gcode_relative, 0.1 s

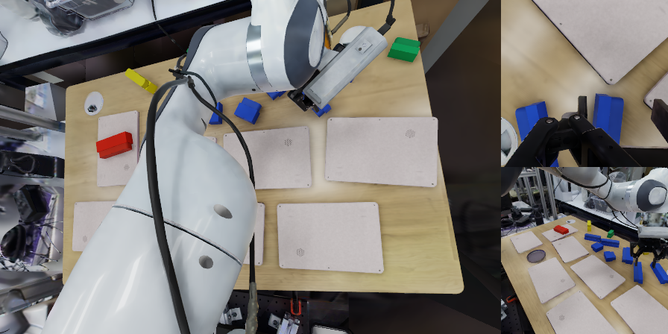R 682 -199 128, -16 -22 -96, -71 71 -4, 65. Camera 459 -199 700, 9 28 -95, 7 -96 -28

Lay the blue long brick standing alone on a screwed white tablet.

G91 G1 X6.0 Y7.3 Z-6.2 A1.7 B-1.5 C-0.2 S65.0
